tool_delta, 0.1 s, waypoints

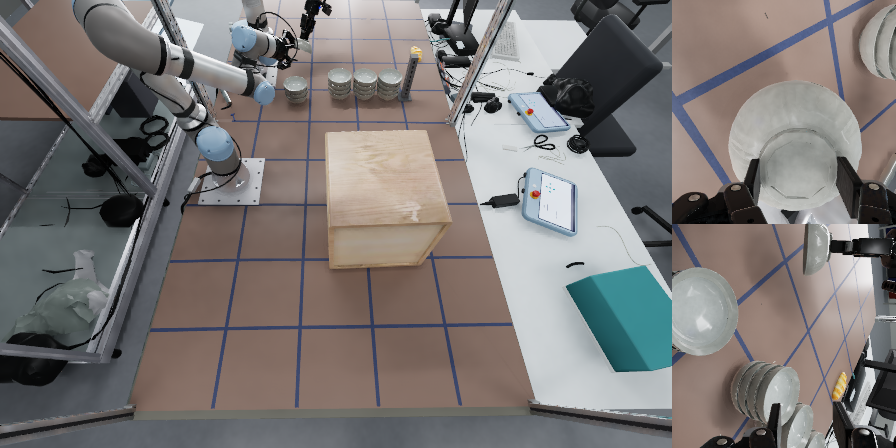R -161 708 1202, 46 57 68, 27 -82 50, 39. L -154 842 1572, -34 81 -48, -27 -57 -78, 56. Camera 997, 1 88 48, 100 -2 0

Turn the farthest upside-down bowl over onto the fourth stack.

R482548513475495509501 L573598507451490511460
